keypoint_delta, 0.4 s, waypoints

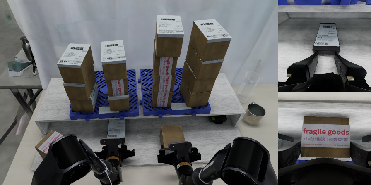R 149 750 425, -4 49 87, -100 2 -6, 99. L -103 798 464, -5 53 85, 100 0 5, 50. Camera 828, 0 71 71, 100 0 0

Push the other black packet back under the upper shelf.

R497508517502502500493497501 L497504552496482511505481512
